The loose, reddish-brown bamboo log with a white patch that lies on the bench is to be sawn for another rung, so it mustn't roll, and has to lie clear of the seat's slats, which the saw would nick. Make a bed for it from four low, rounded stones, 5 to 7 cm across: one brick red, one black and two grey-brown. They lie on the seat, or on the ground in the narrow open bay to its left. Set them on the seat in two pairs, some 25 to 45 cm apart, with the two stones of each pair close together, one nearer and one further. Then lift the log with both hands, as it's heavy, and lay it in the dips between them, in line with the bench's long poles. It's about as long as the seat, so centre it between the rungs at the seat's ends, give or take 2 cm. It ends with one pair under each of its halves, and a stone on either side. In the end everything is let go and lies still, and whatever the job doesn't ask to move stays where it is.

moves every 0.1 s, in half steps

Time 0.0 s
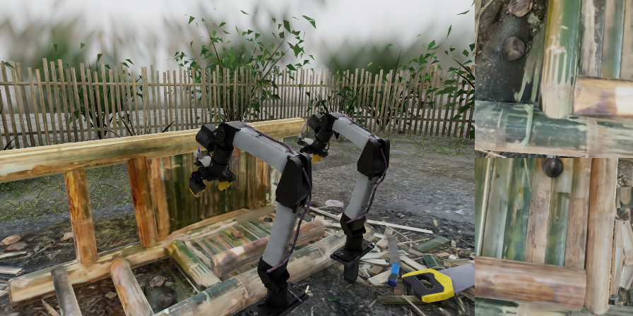C513 R583582561468587538576499565095 L476584473469588535575501566095

R486514501498500500500 L488518499498500498500
R472528502496500498500 L478538500496502498500
R454546501494502498500 L464562502494504496500
R445556506492504497500 L454572501492504493500
R443558510492508497500 L446574504494506496500
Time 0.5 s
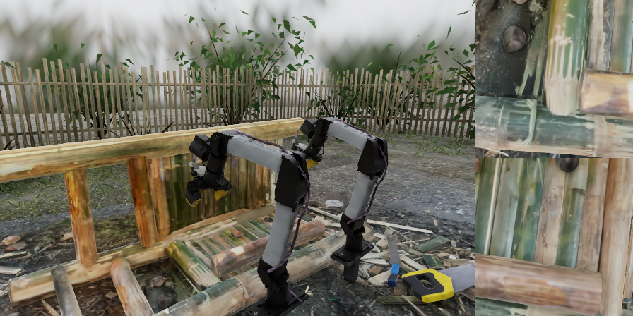C513 R575589559469589533574501568095 L472595472473591531575501566095

R441558514494510500500 L445572506494508496494
R441558514494510500500 L445572506496508498494
R441558514496510500500 L445572506496508498500
R457540515498510500500 L459550507498506500500
R455540513498510500494 L457552507498506500500
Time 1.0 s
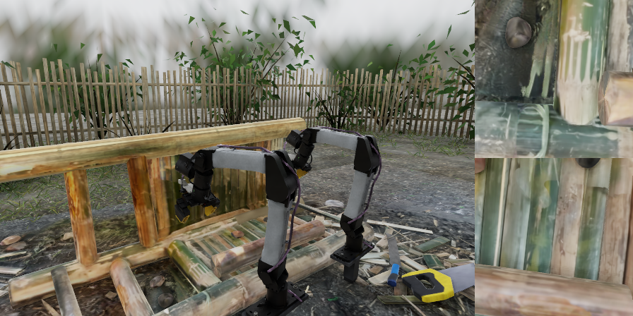C513 R564601560471591529575503566094 L464609472477594527577501564089

R451542513496510500494 L456556505498506498500
R443556508494508500500 L450572501494506496500
R457548507494506498500 L462558501496504496500
R457548507494508498500 L462558501496506496494
R453544509496508500500 L458558501496506498494
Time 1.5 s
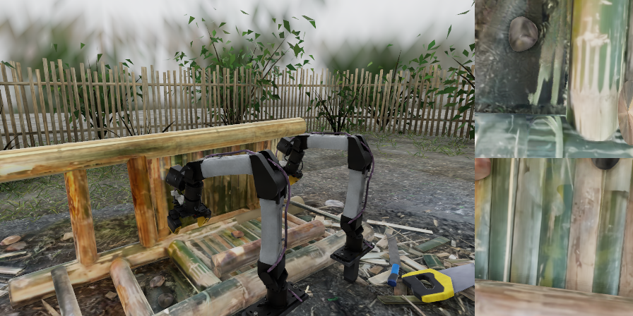C513 R555610561473592526576504564090 L456620473480595524579501562085

R443556508494506498500 L450572499494506496500
R457546507496506498500 L464560498494504494500
R457548507494506498500 L464560498494504496500
R453548507496508498500 L460562497494504496500
R443558506494506498500 L452576497492504495500
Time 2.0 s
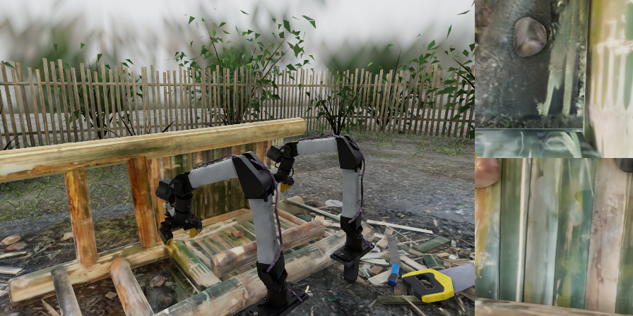C513 R545620561475594523577506563090 L449633473485597521580500560084

R456546505496506498500 L462560493492504495500
R453540509496506500494 L458556495494504498495
R449538511496506500494 L452552497494504500495
R437548510496506500500 L444564496492504497500
R449538507 L454552495492504497500
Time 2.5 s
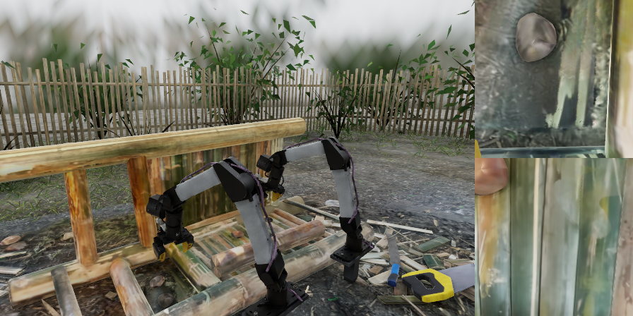C513 R537630562477595519578507562084 L443646473490598517581499558079

R449538507496506500500 L460552495492504497500
R445536510496506500500 L460554495492504499500
R433546511494506500500 L456568497492504499500
R431560505492504497500 L462576495492502497500
R434564501490504497500 L468574496
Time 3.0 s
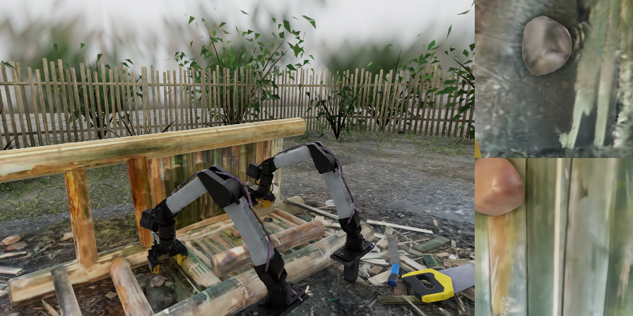C513 R525642563480597515580507560084 L437661474494599513583498556079

R434558501492506499500 L470566498
R432556501490506499494 L472564500
R436554500490506499494 L474562502
R442550498490504499500 L478558500
R458544493490504497500 L484550499
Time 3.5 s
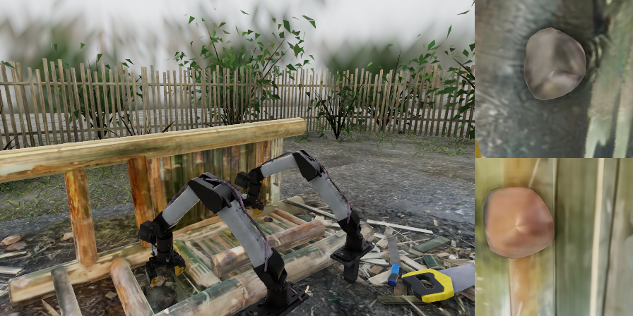C513 R513653564480597513581509558079 L434673475493599512583499556079

R466536492490502497500 L488544499
R474530492490502497500 L490540497
R481526491492502495500 L494538498
R487524489492502495500 L498536496
R491524487492502493500 L498532496
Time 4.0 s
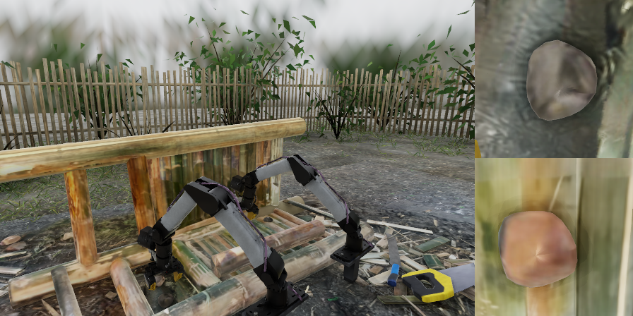C513 R507658565479597512581510557079 L432679476492599513583500556079

R491522487492502493500 L500528496
R491522489492502493500 L500530496
R493524487490500493500 L502530496
R497520488490500493500 L502526496
R503518486492500493500 L502520496
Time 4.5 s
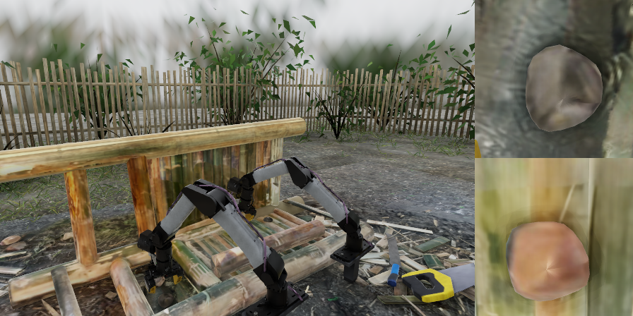C513 R504660566480597511582511557078 L432682476491599513583500556079

R505514486492500493500 L502514494
R507512486494500496500 L502512494
R507510486494500496500 L504512494
R507512486494500496500 L504512494
R507512486494500494500 L504510494
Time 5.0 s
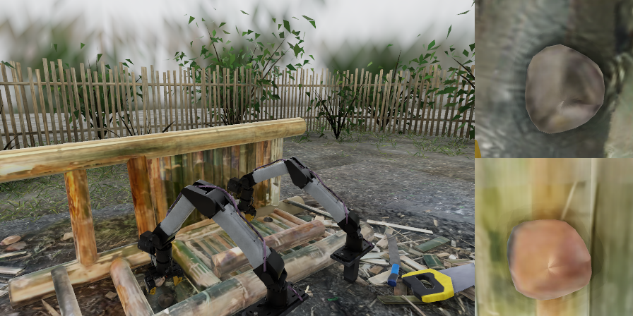C513 R504660565480598510582511557078 L432683476492599512583500556079

R507510490494500496500 L502504496
R504508494
hold
R498496504
R496494506
